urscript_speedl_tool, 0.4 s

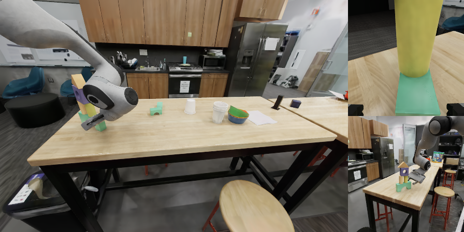R -362 344 541, -74 59 32, 39 0 92, 78. Camera 414, 2 50 87, 100 -3 0

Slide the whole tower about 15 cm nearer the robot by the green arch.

speedl(in_tool([-0.003, 0.000, 0.025, 0.01, 0.01, 0.00]), a=5)
rq_move(0)
